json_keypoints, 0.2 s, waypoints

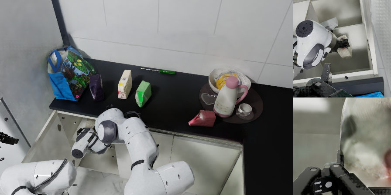R 624 262 -286, 89 7 -46, -7 100 1, 57. L 206 451 166, 44 -17 -88, 34 94 -1, 88. Camera -384 -193 1058, 70 5 -71, 6 -100 0
{"right": {"points": [517.9, 253.9, -231.6, 627.1, 223.7, -286.7, 621.6, 300.1, -286.2]}, "left": {"points": [152.9, 471.0, 271.9, 224.3, 501.9, 165.7, 187.7, 400.5, 166.4]}}

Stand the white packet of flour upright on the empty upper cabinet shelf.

{"right": {"points": [532.2, 255.4, -234.9, 639.9, 245.2, -290.0, 637.2, 282.1, -289.7]}, "left": {"points": [152.8, 471.0, 271.9, 224.0, 501.9, 165.7, 187.5, 400.5, 166.3]}}
